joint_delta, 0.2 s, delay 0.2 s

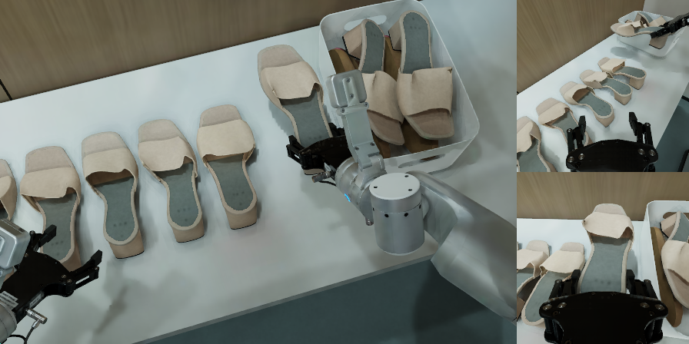R joints 50 30 -57 -78 78 30 -38, 659 -139 165, 80 10 -59, 10 -99 -3, 57. L joints -44 59 59 -81 -59 11 -27, 572 239 185, 64 -61 -46, -69 -72 0, 70. Camera 198 76 1055, 43 -12 -89, -27 -96 0

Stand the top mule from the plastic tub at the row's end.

R473485469557455438565459 L500500500500500500500501
